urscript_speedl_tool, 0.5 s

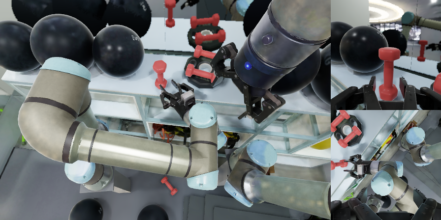R 128 362 208, -10 99 7, 52 11 -85, 87. L -6 651 448, -50 17 85, 86 0 51, 50. Camera 1629, -2 89 46, 100 2 0

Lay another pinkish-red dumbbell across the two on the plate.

speedl(in_tool([0.000, 0.000, 0.000, 0.00, 0.00, 0.00]), a=5) # right
rq_move(0) # right
speedl(in_tool([-0.001, 0.003, 0.055, -0.04, 0.04, 0.01]), a=5) # left
rq_move(111) # left
